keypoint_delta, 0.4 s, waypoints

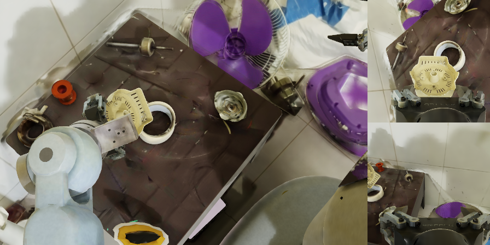R 301 700 497, -71 58 40, 49 -1 87, 103. L -142 807 321, 6 84 53, 36 48 -80, 83. Camera 951, 0 93 37, 100 0 0

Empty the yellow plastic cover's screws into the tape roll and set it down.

L512491515462496513526501493
